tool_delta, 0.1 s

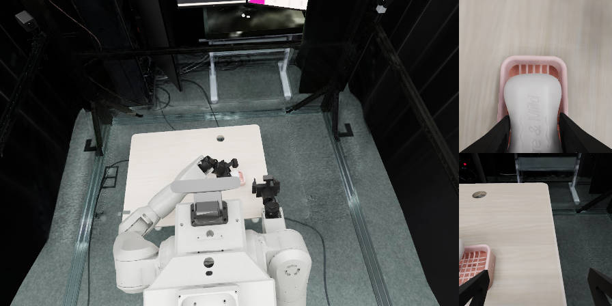R 155 1276 604, -8 37 92, 100 1 8, 89. L -15 1334 658, 56 82 11, 21 -2 -98, 44. Camera 1407, -1 86 51, 100 1 0

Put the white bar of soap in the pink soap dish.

L501501507500501501456
